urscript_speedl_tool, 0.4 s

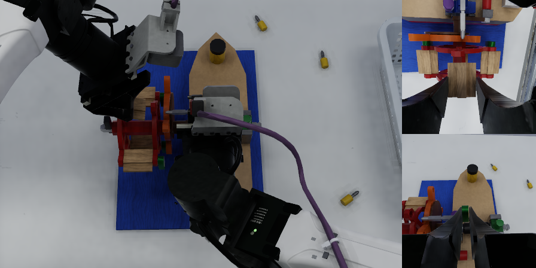R 19 671 308, -1 14 99, 100 -2 2, 9. L -96 672 316, 58 81 -12, 3 -17 -99, 35. Camera 860, 1 93 37, 100 -1 0

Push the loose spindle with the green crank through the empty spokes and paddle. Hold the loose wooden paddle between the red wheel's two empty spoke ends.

speedl(in_tool([0.001, -0.015, 0.002, 0.02, 0.02, 0.01]), a=5) # right
rq_move(255) # right
speedl(in_tool([-0.004, 0.000, 0.003, 0.00, 0.01, -0.01]), a=5) # left
rq_move(255) # left
